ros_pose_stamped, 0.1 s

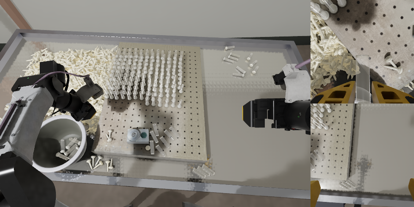R 273 -278 319, 49 0 -87, -1 -100 -1, 94. L 387 255 136, 20 -24 -95, -71 -71 3, 16. Camera 103 18 701, 47 -2 -88, -4 -100 0
right_pose: {position: {x: 0.2734, y: -0.2777, z: 0.3186}, orientation: {x: -0.968, y: 0.008, z: -0.252, w: 0.002}}
right_gripper: {position: 0.0939}
left_pose: {position: {x: 0.3869, y: 0.2552, z: 0.1355}, orientation: {x: 0.913, y: -0.375, z: 0.142, w: 0.073}}
left_gripper: {position: 0.0163}

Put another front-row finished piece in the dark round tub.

right_pose: {position: {x: 0.2735, y: -0.2778, z: 0.3187}, orientation: {x: -0.968, y: 0.008, z: -0.252, w: 0.002}}
right_gripper: {position: 0.0940}
left_pose: {position: {x: 0.3582, y: 0.2890, z: 0.1426}, orientation: {x: 0.911, y: -0.375, z: 0.152, w: 0.073}}
left_gripper: {position: 0.0006}
